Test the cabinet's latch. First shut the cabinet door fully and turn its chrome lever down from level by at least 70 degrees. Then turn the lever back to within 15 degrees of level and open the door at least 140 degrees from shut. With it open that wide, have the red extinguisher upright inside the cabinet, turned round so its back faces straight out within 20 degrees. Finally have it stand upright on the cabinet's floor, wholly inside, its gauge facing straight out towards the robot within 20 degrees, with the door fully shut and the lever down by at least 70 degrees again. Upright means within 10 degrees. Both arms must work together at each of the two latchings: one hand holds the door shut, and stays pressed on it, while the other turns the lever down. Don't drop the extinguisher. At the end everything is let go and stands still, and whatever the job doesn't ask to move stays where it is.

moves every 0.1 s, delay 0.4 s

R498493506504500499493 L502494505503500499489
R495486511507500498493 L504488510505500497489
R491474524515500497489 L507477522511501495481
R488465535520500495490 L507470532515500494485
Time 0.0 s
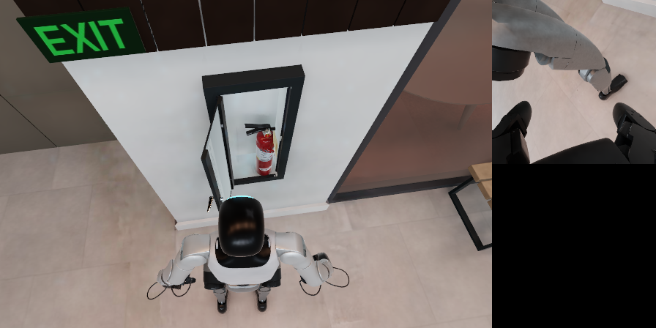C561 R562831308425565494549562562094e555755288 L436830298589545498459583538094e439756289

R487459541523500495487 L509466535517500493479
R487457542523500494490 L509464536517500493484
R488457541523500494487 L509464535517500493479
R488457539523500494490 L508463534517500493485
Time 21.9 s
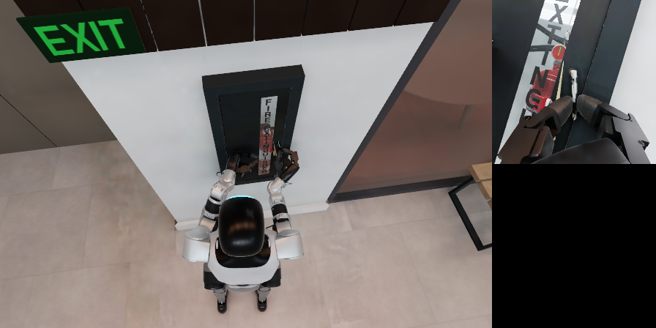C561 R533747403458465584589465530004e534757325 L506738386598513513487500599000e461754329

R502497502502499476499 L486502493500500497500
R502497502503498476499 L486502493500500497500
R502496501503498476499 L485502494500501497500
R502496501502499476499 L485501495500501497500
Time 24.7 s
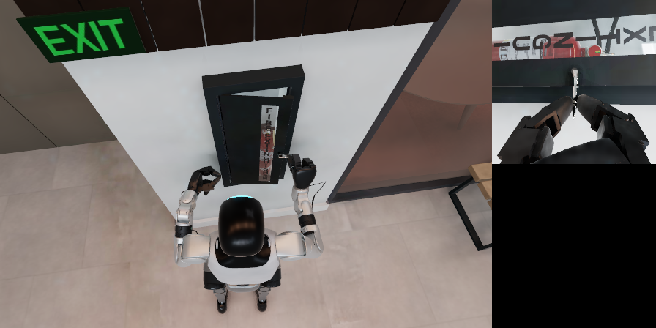C561 R539739388465513593502401515004e555756310 L470746372599499514486501599000e442759304

R498502485499509499499 L481503494500499497500
R497502485498508499499 L481503495500499497500
R497502484498508498499 L481503495
R497502485498508498499 L481503495
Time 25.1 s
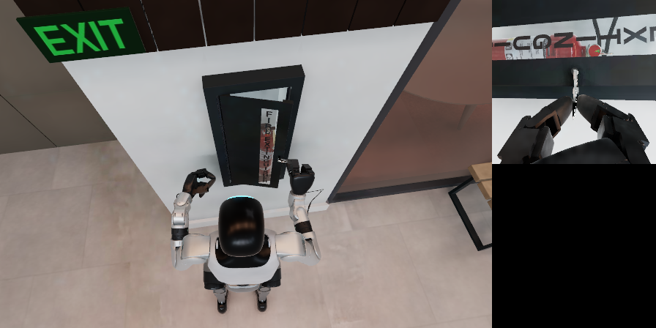C561 R538739383474513596504401514004e553758305 L465747370599496514486501599000e440758302

R498502490499506498499 L486501496
R498502491499506499499 L487501496500499498500
R498502490499506499499 L487501495
R497503489498506499499 L486502495500499497500
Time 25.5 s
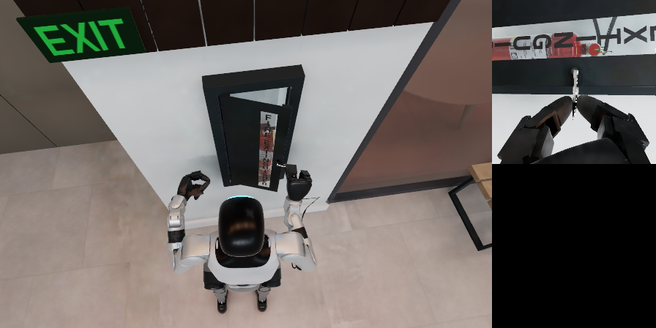C561 R537739378482514597505401515004e550760301 L460748369599495514486501599000e439758299

R497503490498505498499 L486502496
R497503491498505498499 L487502496
R497503491498505499499 L487501496
R498503492498504499499 L488501496
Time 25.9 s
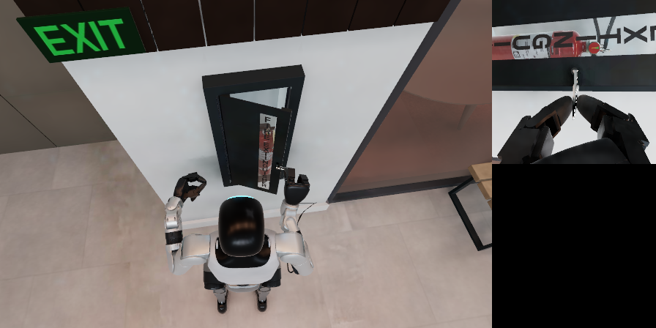C561 R536739376487513598506401514004e547761298 L457749368599494514486500599000e438757298

R498503493498504499499 L489501496499498498500
R498503493498504499499e490502492 L489501496
R498503493499504499499 L490500496
R498503494499503499499 L490500497
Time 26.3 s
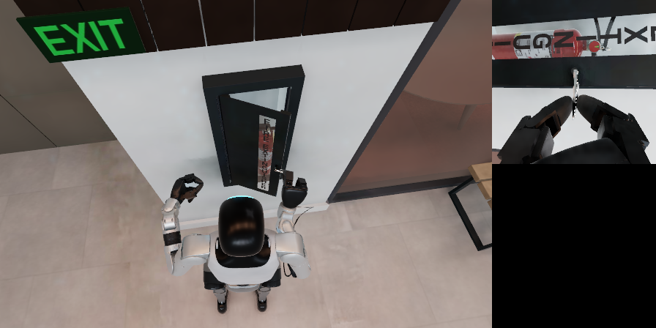C561 R534739373492514599506401514004e544762296 L454749367599492514486500599000e438757297

R498503495498503499499 L490501497
R499503495498503499499 L491501497
R499503495498502499499 L492500497
R499503495 L492500497
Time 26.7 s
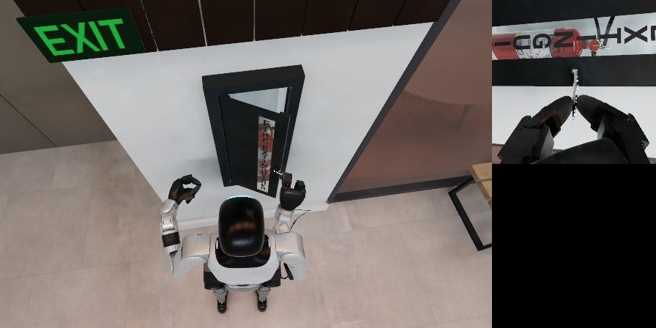C561 R534739371495514599506401514004e542762294 L453750366598491515485501599000e438757297

R499503495498502499499 L492500497
R499503496499503500499 L492500497500499498500
R500503496499503500499 L492500497
R499503496 L492500497
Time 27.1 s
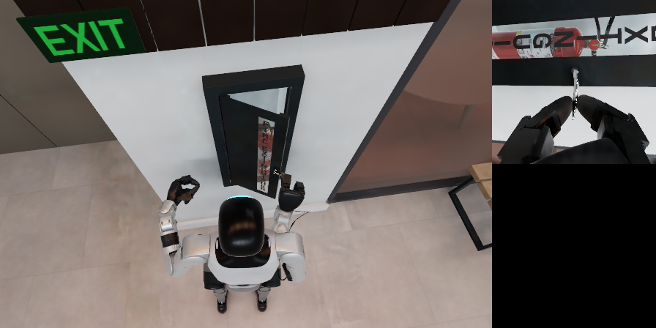C561 R533739370497514599506401514004e540762293 L451750366598491515485501599000e437757296

R499503496498502499499 L492500497
R499503496498502499499 L492500497
R499503496498502499499 L492500497
R499503495 L492500497
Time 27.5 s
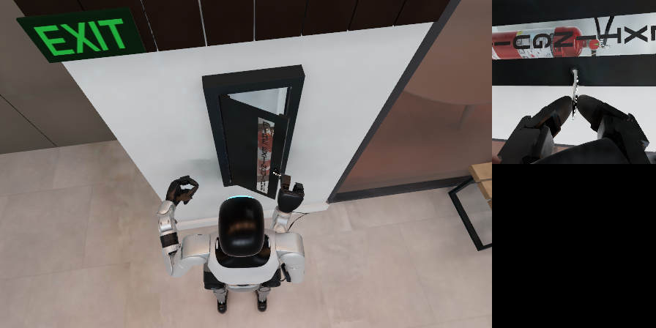C561 R533739369499514599507401514004e539762293 L450750365598490515485501599000e437756296

R499503495498502499499 L492500497
R499503495498503500499 L492500497
R500503497 L493500497
R500503497 L494500497
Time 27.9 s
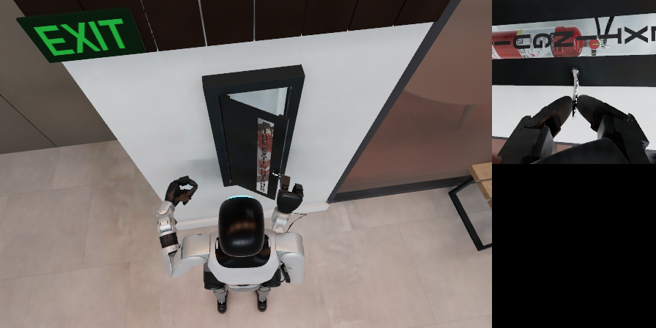C561 R532739369500514599506401514004e539762292 L450750365598490515485501599000e437756296

R500503498 L495499498
R500503498 L495499498
R501503499 L495499498
R501503499 L496499498
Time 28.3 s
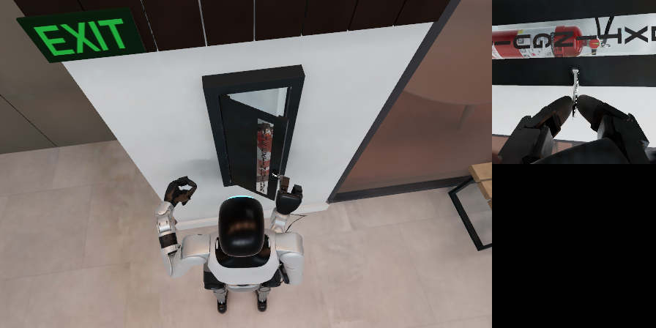C561 R532739368502514599507401514004e538762291 L449751365598490515485501599000e437756296

R501503500 L497500499
R501502500
hold
hold
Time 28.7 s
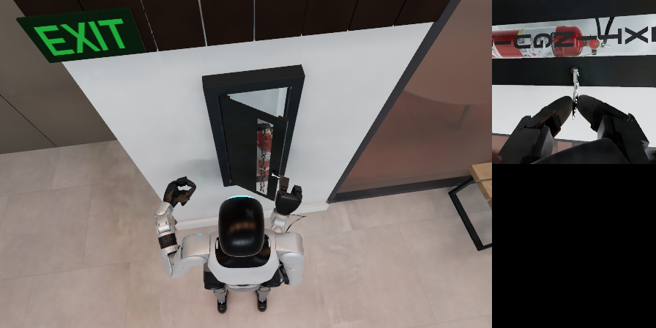C561 R532739368502514599506401514004e538762291 L448750364598490516484501599000e437756295

hold
hold
hold
hold
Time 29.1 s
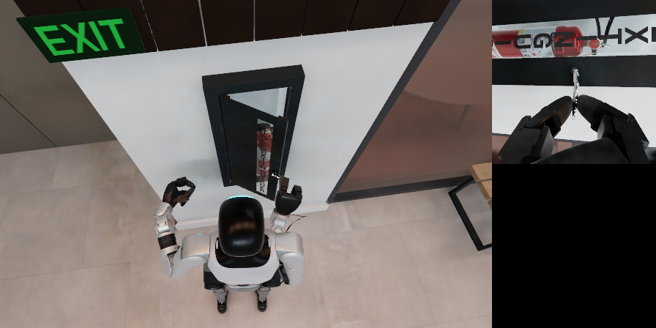C561 R532739368502514599506401514005e538762291 L447750364598490516484501599000e436756295

R500501500500500500527 L495501498
R500501500500500500527 L490502497500500499500
R505501498500494501520 L487502496
R510498495501488502514 L488502497501500498500
R513495493502485503510 L489502497
R514493494503483506508 L488503497500500498500
R515492495504481507506 L487502496
R511491496504486506505 L490501497
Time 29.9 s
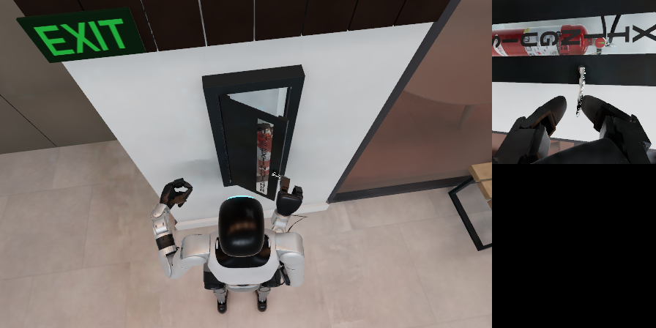C561 R534741367497518598505402518019e542761289 L444751363598489516484501599000e435755295

R507493501503486508505 L490501497501499499500
R505495505501484510505 L488502497501499498500
R504497508500481511505 L485503496
R504496509500481512505 L484503495500500498500
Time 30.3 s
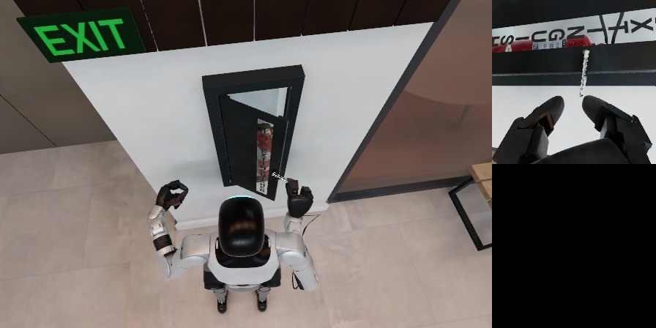C561 R538742365477519596507402521021e552756286 L440752362598487516484502599000e435755295

R504496509500481512505 L484503496
R505496509500480512505 L485502496501500498500
R506496509500480512500 L485502496
R506496509500480512500 L485502496501499498500
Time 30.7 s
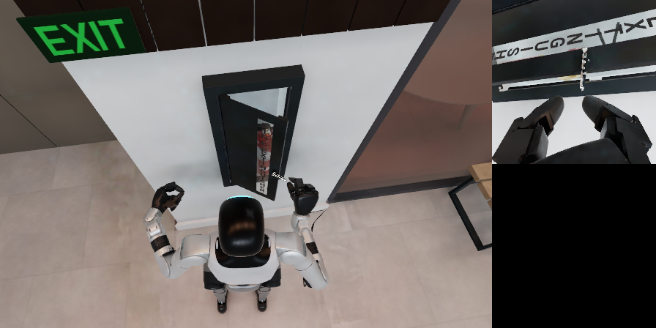C561 R539743367456518588514405527022e558753288 L436753360598485516484502599000e434754295

R506496508500481513500 L489501498
R505496508499481513500 L495500499
R506496509499481513500
R507495509500481512500
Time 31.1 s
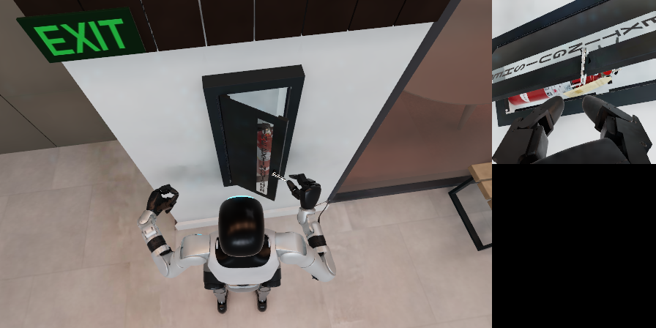C561 R540745371432515571519409537022e563750296 L430754358597483516484501599000e432753296

R507496508499481512500
R507496508499482512500
R504495507496483509496
R502494507493484507500
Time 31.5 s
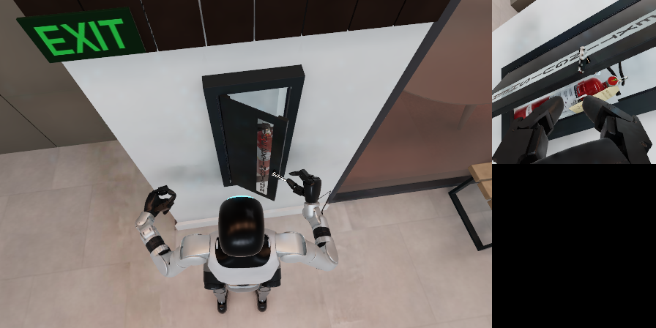C561 R540746373417509554521414546022e565749303 L429755358597482517483501599000e432753296

R498493507491483505494
R498491508491484505495
R497491509491484504493
R498492509490485503494
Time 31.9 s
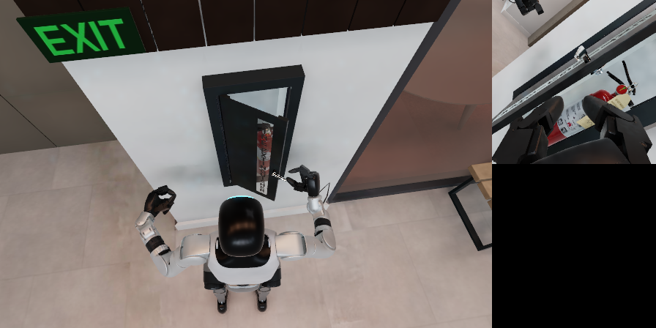C561 R539748375405505532516421559022e564748313 L429755358597482517483501599000e432753296

R498492511490485503493
R497492510490485504494
R497492511490486504494
R497492511490485504500
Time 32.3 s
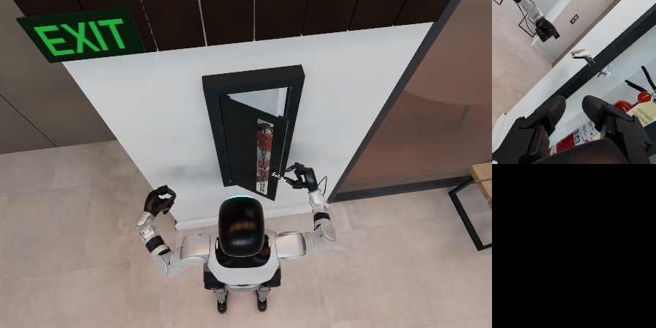C561 R535749377400506505500434575016e563746319 L429754358597482517483501599000e432753296

R494492510491485503500
R493492508491486502500
R496492506495492502500
R494490503498494501493
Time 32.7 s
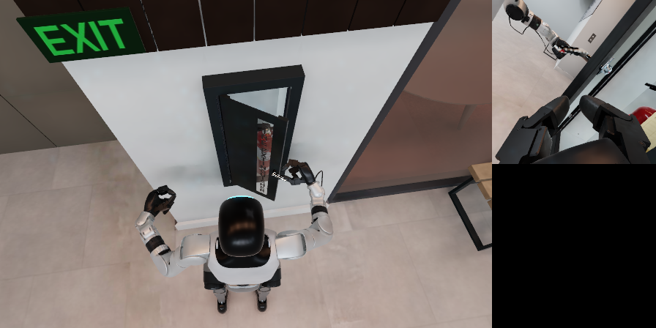C561 R532750378401503485486446583009e561745323 L429754358597482517483501599000e432753296

R491489501500495501493
R489487500501494500500
R488488499501495500500
R488488499500496499500
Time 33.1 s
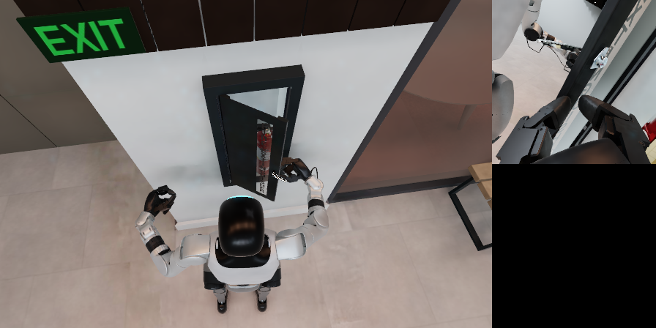C561 R529752379405500470473457586004e559745328 L429754358597482517483501599000e432753296

R488488499500497499500
R487488499500499499500
R487488499500502499500
R487488499500503499500
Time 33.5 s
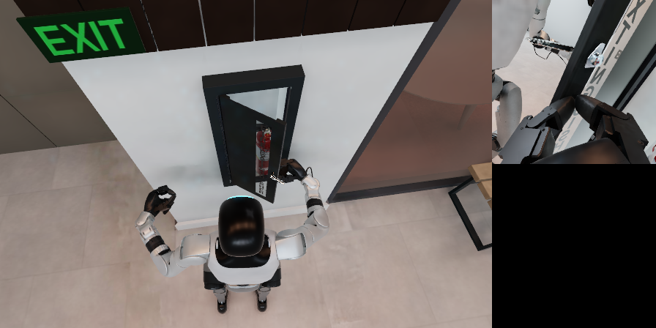C561 R524751376407499462466461585000e560744327 L429754358597482517483501599000e432753296

R486487500500503499500
R486487501499503499500
R487487501499504499500
R487488501499505499500
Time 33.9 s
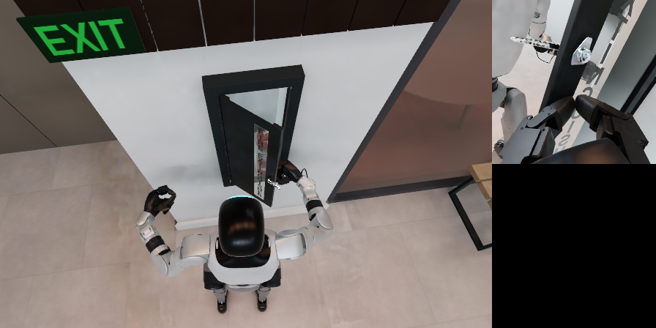C561 R519751374408499461464467587000e562743325 L429754358597482517483501599000e432753296

R486487501499505499500
R486487502499504499500
R486487503499504499500
R485488504498505499500
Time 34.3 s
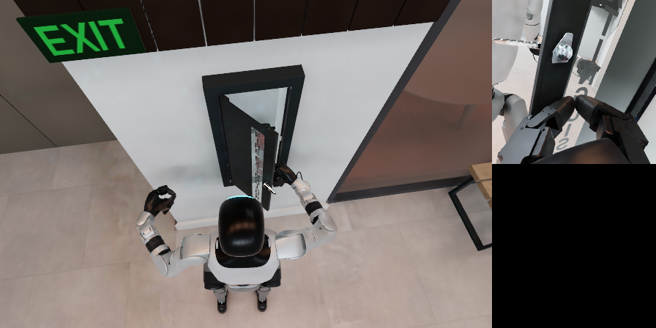C561 R514751372407499464465474590000e565742322 L429754358597482517483501599000e432753296

R486487505498505499500
R486486506498505499500
R486486507498506499500
R486485508498506499500
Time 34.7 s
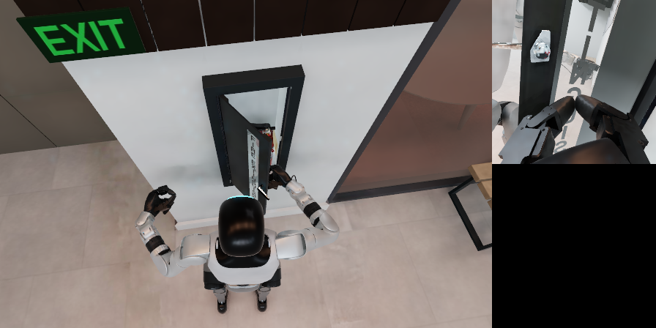C561 R508751370406498467468482593000e566741322 L429754358597482517483501599000e432753296

R485485507497506499500
R484485507496507500500
R485485506496507500500
R485485506498508501500
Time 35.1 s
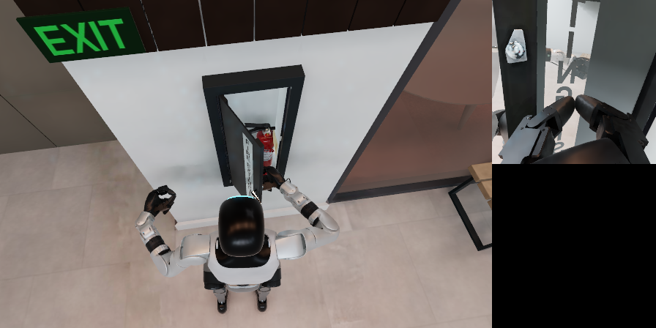C561 R502751370404500471471491595000e566741323 L429754358597482517483501599000e432753296

R485485507499509501500
R485485507500509501500
R485485508501509501500
R485485509503510501500
